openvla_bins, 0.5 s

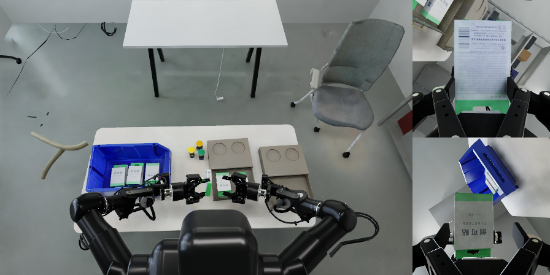R 74 214 1076, -93 -12 34, 4 89 45, 87. L 8 216 1048, 95 -8 30, 7 -90 -44, 69. Camera 1275, 1 -49 -87

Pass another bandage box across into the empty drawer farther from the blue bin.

123 126 120 124 119 139 254 138 130 122 126 136 119 186
